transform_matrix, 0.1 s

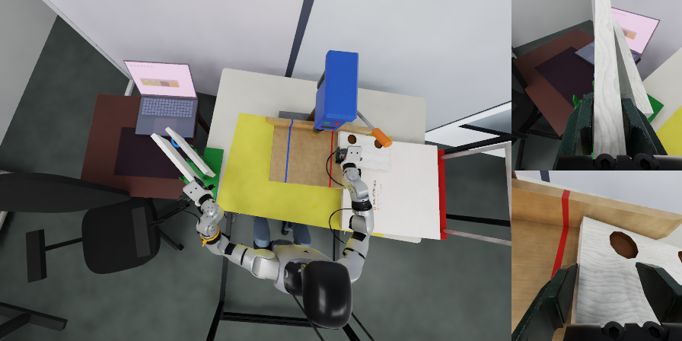R 480 -179 126, 87 -10 -48, 1 -97 22, 60. L 257 445 205, 60 68 -43, 73 -68 -5, 18. Camera 234 196 884, 13 2 -99, 12 -99 0
right matrix: 0.491 0.014 0.871 0.480 0.200 -0.975 -0.097 -0.179 0.848 0.222 -0.481 0.126; gripper: 0.060
left matrix: 0.325 0.732 0.599 0.257 0.284 -0.680 0.676 0.445 0.902 -0.050 -0.429 0.205; gripper: 0.018

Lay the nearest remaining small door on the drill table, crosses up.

right matrix: 0.509 -0.037 0.860 0.478 0.175 -0.974 -0.145 -0.214 0.843 0.225 -0.489 0.119; gripper: 0.059
left matrix: 0.266 0.711 0.651 0.272 0.075 -0.689 0.721 0.448 0.961 -0.143 -0.236 0.232; gripper: 0.000
